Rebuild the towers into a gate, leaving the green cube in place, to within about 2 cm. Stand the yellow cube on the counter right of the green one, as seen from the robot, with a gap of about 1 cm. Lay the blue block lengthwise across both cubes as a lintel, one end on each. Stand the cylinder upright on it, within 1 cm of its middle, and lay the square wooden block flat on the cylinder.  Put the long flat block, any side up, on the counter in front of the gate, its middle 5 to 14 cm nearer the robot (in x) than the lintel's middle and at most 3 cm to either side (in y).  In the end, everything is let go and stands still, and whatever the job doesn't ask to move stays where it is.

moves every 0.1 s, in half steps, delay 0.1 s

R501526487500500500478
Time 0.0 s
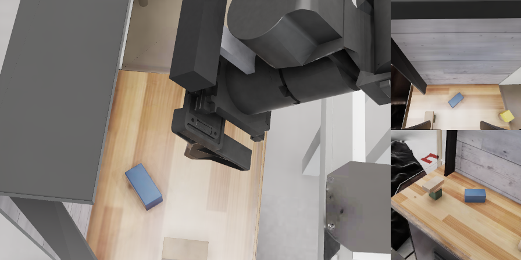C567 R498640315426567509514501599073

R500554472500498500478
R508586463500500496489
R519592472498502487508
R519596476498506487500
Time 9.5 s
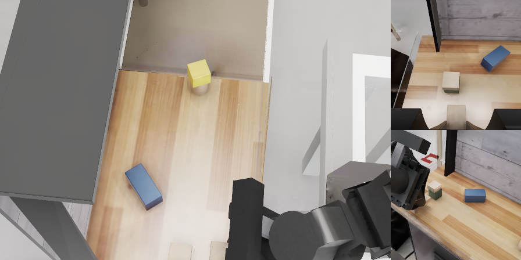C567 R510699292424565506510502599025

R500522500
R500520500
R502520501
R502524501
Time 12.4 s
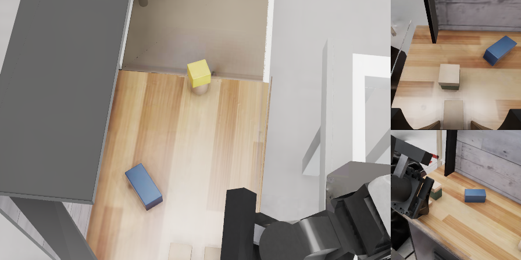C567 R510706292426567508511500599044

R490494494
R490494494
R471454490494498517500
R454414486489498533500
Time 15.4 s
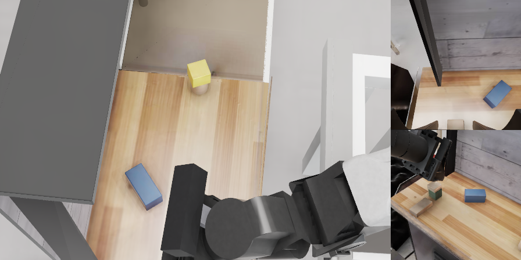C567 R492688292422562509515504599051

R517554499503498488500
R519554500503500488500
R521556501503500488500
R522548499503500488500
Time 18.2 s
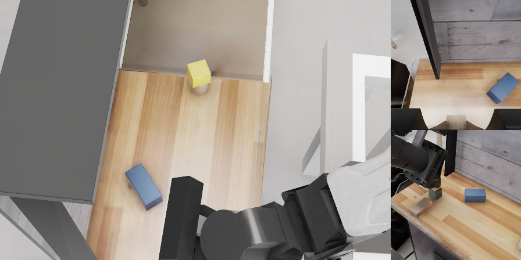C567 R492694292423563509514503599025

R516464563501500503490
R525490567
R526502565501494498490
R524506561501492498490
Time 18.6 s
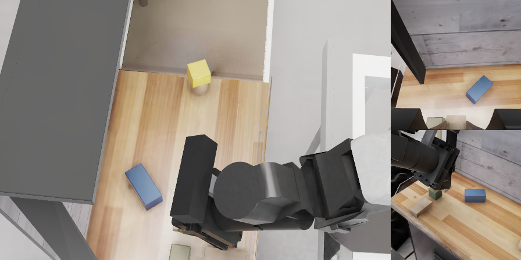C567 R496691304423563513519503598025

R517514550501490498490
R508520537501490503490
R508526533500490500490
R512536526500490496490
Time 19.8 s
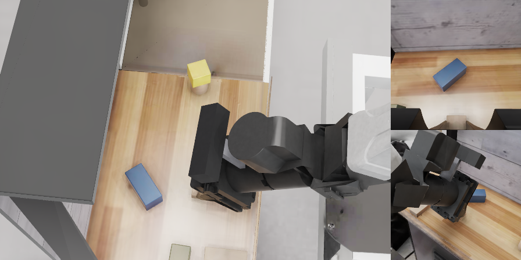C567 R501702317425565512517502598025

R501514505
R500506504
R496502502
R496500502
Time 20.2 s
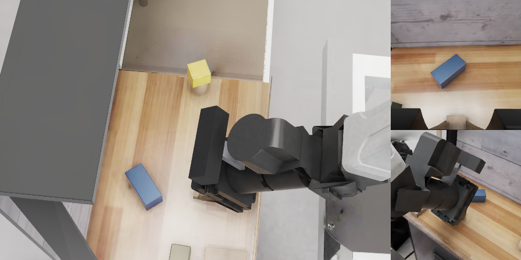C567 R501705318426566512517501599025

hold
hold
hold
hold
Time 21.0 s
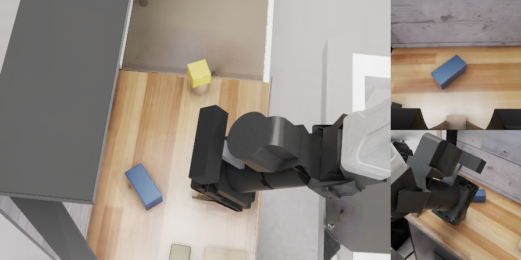C567 R501705318425565511515501599025

R499500502500500500519
R499500502500500500519
R500498500500500500514
R498496499
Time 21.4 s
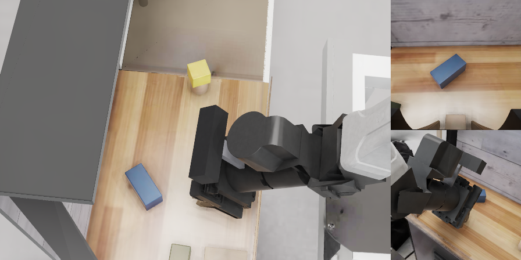C567 R501705318426566511516501599045

R498496499
R498496499
R498496499
R498496499
R483456501502500515500
R469418505504500528500
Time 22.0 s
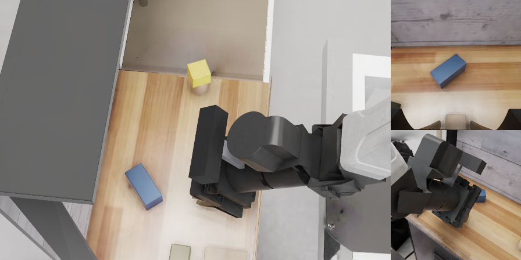C567 R501705318425566511516501599044

R492414521504492524500
R527438537503486511500
R554462547503478499500
R544478527502476497500
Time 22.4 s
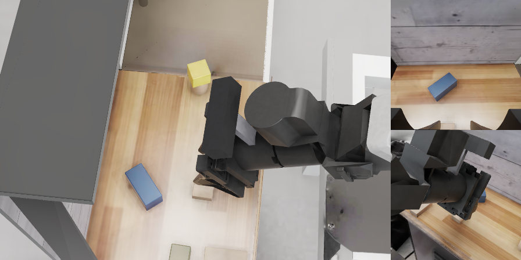C567 R502693324419558511515502599044

R536478526503470499514
R532478536503468499514
R531470556504466500507
R505458543506470509500
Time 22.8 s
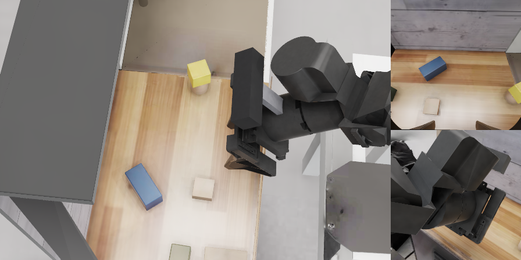C567 R512693331423564503507504600059

R487450553511466513500
R489458561508466510500
R495466581509466505500
R489470561511470509500
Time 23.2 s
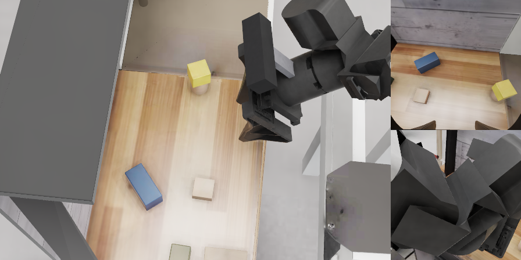C567 R515690340424565494496506600058

R474470562513468510500
R468474560510470506500
R466476571510474506500
R471476560512478507500
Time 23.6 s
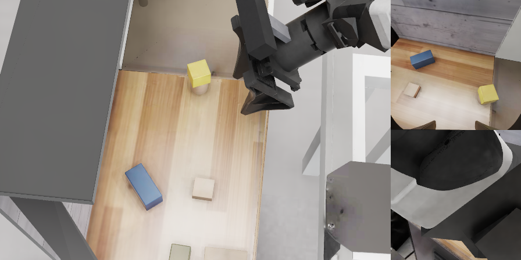C567 R514688349426565484484506599058

R465480542510480506500
R460484527509484505500
R459488522507486504500
R464488513503490502500
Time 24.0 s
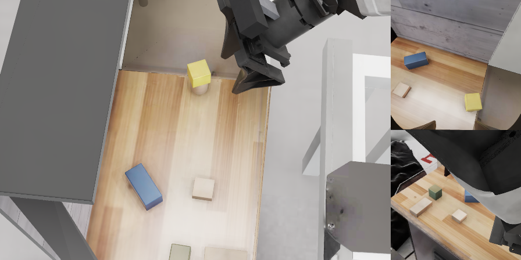C567 R510686355427565480476502597058

R466490510504490500500
R467490508504490500500
R469492509504492500500
R470492510503492499500
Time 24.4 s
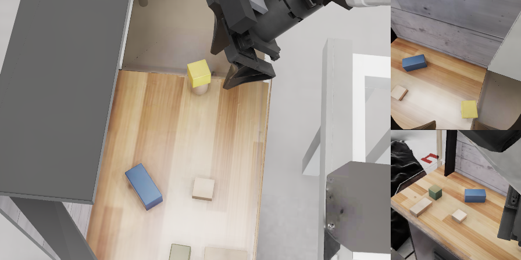C567 R507686356428565478472502596058

R473494510503494499500
R478494510503494502500
R482494506
R485494505
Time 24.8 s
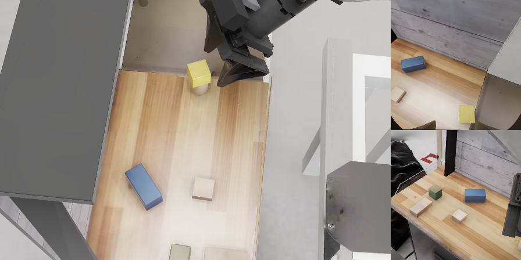C567 R505685357428566476470502595058

R485494505
R485494505
R485494505
R487494502
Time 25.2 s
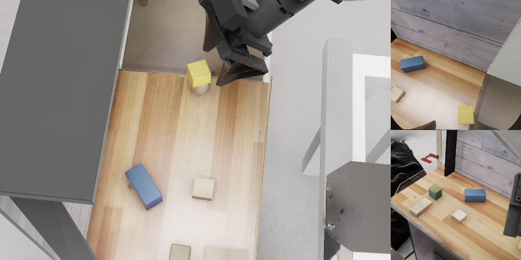C567 R504685357428566476470501595058

R493496500
hold
hold
hold
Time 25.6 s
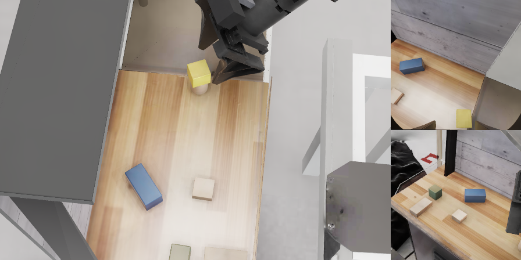C567 R503685357428565476469500595058

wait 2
R494516506
R489530510
R487538511
R489534510
R491520506
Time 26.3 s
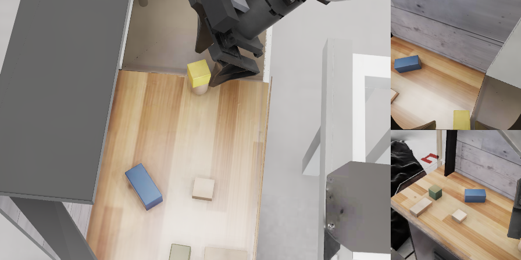C567 R502689358428565475468501595058

R494518506
R494516506
R496518507
R497518505
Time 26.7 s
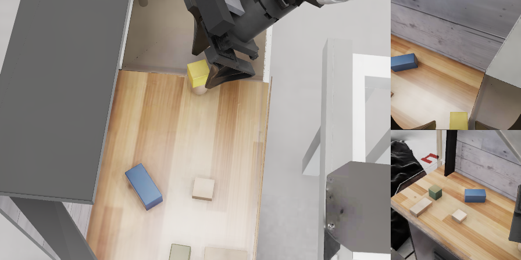C567 R501692359428565475468501595058

R497518505
R497518505
R498512503
R501508503
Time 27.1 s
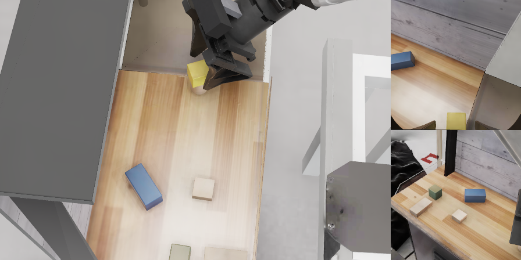C567 R500695360428565475468501595058

hold
hold
hold
hold
hold
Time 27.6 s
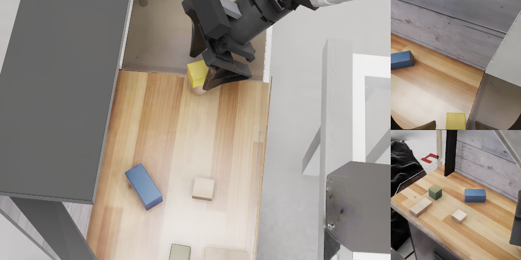C567 R500695360428565475468501595058

hold
R503504499
R504504498
R504504498
R504504498
R504504498
R502504497497500498460
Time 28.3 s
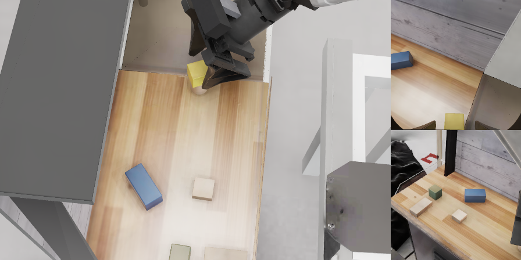C567 R500695361428565476468500595058

R502504497497500498460
R502504497498500499471
R501500498498500499489
R501500498498500499490
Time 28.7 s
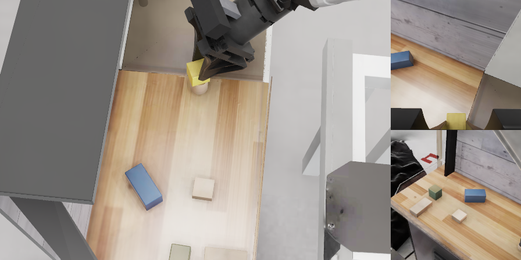C567 R500695360428565475468500595024

R501500498498500499490
R498474503505500503490
R492450509511500509490
R492450479509508508490
R490452452509514508490
R495466422502520504490
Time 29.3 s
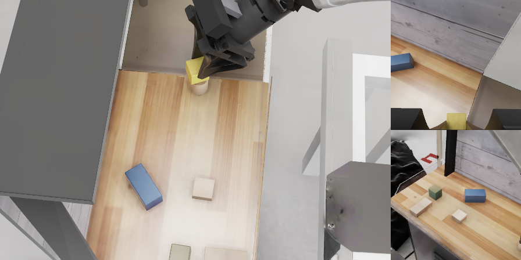C567 R499692359426564478469497595024

R503484434497520498490
R508494437493526496490
R505492438498530496490
R507490427498532496490
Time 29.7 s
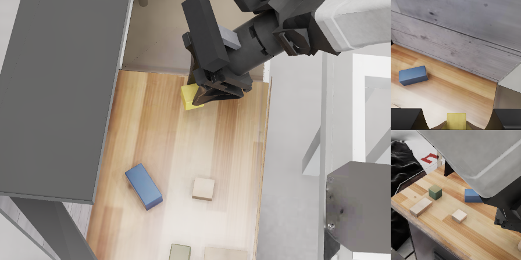C567 R498691346424563482475497597024

R505488445497528498490
R505492449497530498490
R505496445498532499490
R505498430498532499490
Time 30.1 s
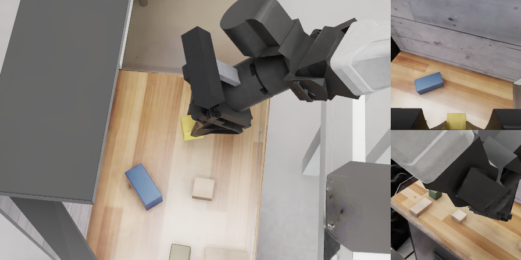C567 R497691334424564488484499599024

R505496449498530499490
R505498456498534499490
R502500450499534502490
R503502441499534502490
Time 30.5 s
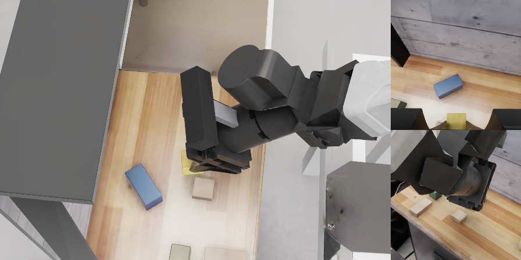C567 R497692322424565494492500600024

R504502455499532502490
R503500472500532504490
R500496477500530504490
R502498478500528504490
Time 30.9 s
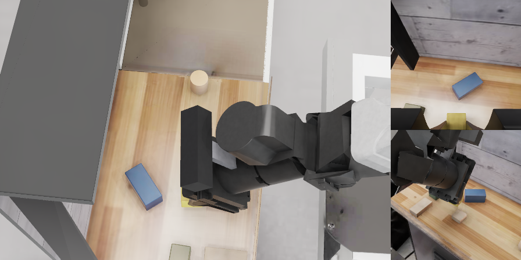C567 R497694311425566500501501600024

R502500480500524504490
R503502488501522503490
R504504493501518503490
R503504495501516503490
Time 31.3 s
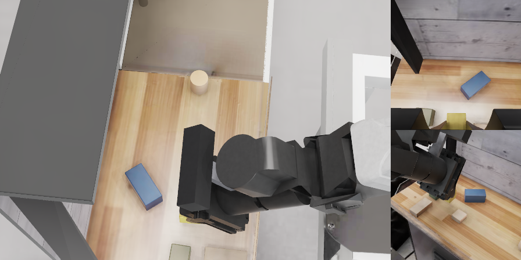C567 R497694306425565505509502600024

R503504495501514503490
R505506491502512501490
R505506491502512501490
R503504495501510503490
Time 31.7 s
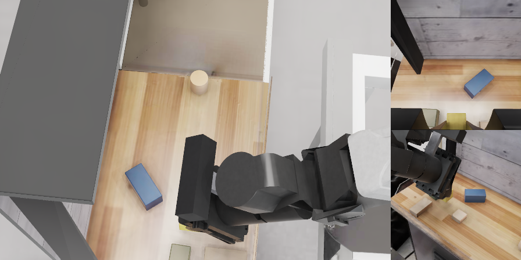C567 R497695303425565508513502599024

R502500504501510503490
R503498507501508503490
R503500507
R504500505
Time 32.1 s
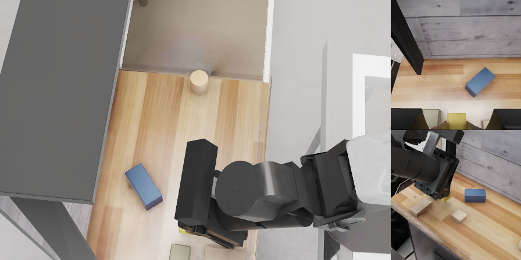C567 R497695303425565510515502599024

R504500505
R502500504
hold
R499496502
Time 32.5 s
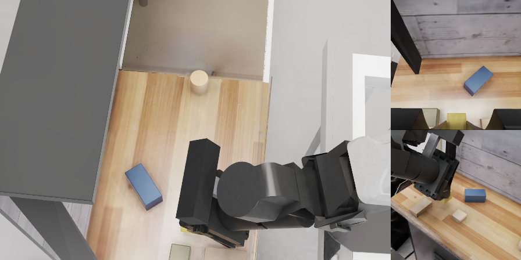C567 R497696303425565512517502599024

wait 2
R498496499
R498496499
R498496499
R495508497
R492518493
R494530494
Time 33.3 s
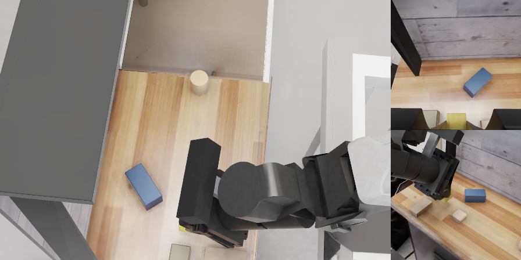C567 R496695303423563512517502599024

R502540497501500491490
R505534499501500491490
R503528499
R498524499
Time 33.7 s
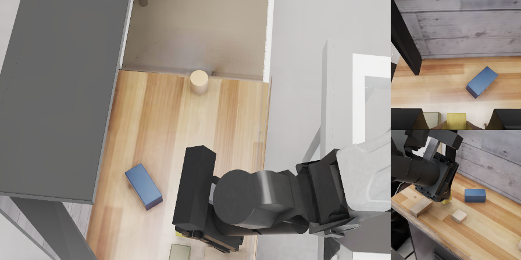C567 R496699302424564511517502599024

R500530500
R502530501
R504524500
R504518500
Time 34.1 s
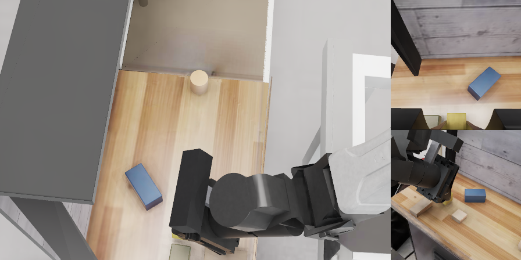C567 R495701302424564511517502599024

R504514500
R504514500
R504514500
R504514500
R504510500
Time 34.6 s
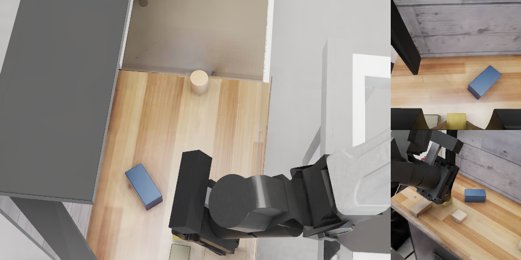C567 R495702302424564512517502599024

R502506501
hold
hold
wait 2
R500502500500502500514
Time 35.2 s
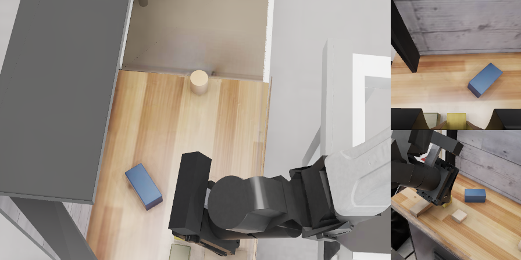C567 R495703302425565512517502599024

R500500500500502500508
R501500498500500500505
R500498500500500500495
hold
